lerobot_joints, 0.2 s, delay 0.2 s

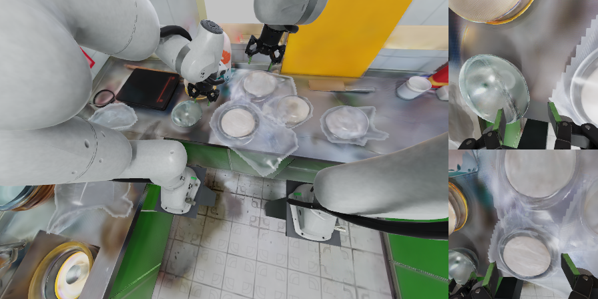R joints 5 4 22 -119 11 129 27, 509 -7 458, 2 21 -98, -9 -97 -21, 88. L joints 9 -14 -26 -154 16 135 -31, 375 249 354, -1 31 -95, 8 -95 -31, 63. Camera -91 10 924, 37 14 -92, 16 -98 -9
{"right_j1.pos": 5.0, "right_j2.pos": 4.2, "right_j3.pos": 21.9, "right_j4.pos": -119.4, "right_j5.pos": 11.3, "right_j6.pos": 129.3, "right_j7.pos": 26.7, "right_grip.pos": 100, "left_j1.pos": 9.1, "left_j2.pos": -13.8, "left_j3.pos": -25.8, "left_j4.pos": -154.2, "left_j5.pos": 16.2, "left_j6.pos": 134.9, "left_j7.pos": -31.3, "left_grip.pos": 71}

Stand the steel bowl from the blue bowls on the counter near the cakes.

{"right_j1.pos": 5.0, "right_j2.pos": 4.2, "right_j3.pos": 21.9, "right_j4.pos": -119.4, "right_j5.pos": 11.3, "right_j6.pos": 129.3, "right_j7.pos": 26.7, "right_grip.pos": 100, "left_j1.pos": 7.1, "left_j2.pos": -17.9, "left_j3.pos": -20.7, "left_j4.pos": -150.7, "left_j5.pos": 7.0, "left_j6.pos": 130.1, "left_j7.pos": -20.1, "left_grip.pos": 100}
